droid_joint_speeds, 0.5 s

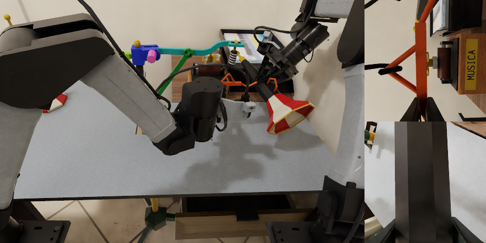R joints -8 127 113 -88 -37 -40, 400 -263 129, -8 62 -78, 46 -68 -58, 44. L joints -65 123 63 57 -47 87, 335 -115 151, 95 -30 -3, -4 -1 -100, 8. Camera -166 -14 465, 75 -2 -66, -1 -100 3

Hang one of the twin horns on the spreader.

[0.00, 0.00, 0.00, 0.00, 0.00, 0.00, 0.60, 0.00, -0.01, 0.00, -0.01, 0.00, 0.00, 1.00]
